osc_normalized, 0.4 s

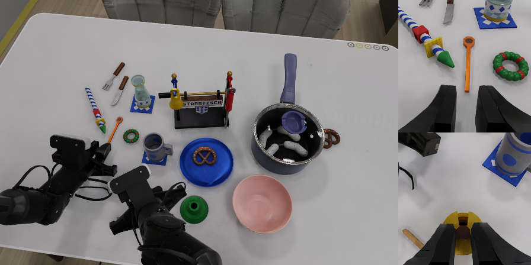R 290 108 72, 49 37 -79, 62 -79 1, 11. L 414 259 31, 85 -10 -51, -11 -99 2, 15. Camera 116 -37 698, 49 7 -87, 14 -99 0

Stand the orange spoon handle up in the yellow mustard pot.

[0.003, 0.004, 0.007, 0.005, -0.004, -0.002, 1.00, 0.037, -0.006, -0.021, 0.000, 0.000, 0.000, 0.65]
